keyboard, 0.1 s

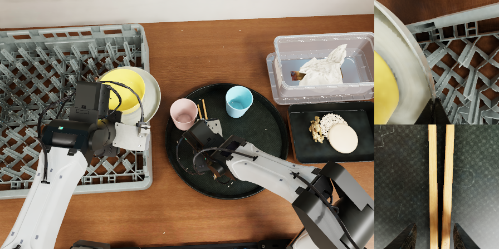R 62 859 247, -6 94 33, 98 0 18, 32. L -178 715 267, 6 91 40, -14 40 -90, 2. Camera 885, 0 93 37, 100 0 0

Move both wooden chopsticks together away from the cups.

R> f1 L> x2
